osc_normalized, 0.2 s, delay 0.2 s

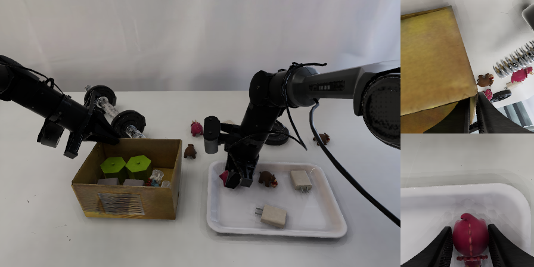R 409 -79 24, 1 28 -96, 100 -5 0, 34. L 458 184 95, 17 -66 -73, 96 -5 27, 6. Camera -8 -16 457, 80 1 -60, 0 -100 -1

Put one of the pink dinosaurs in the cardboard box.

[0.004, 0.007, -0.003, 0.004, -0.002, 0.001, 0.47, 0.000, 0.000, 0.000, 0.000, 0.000, 0.000, 0.98]
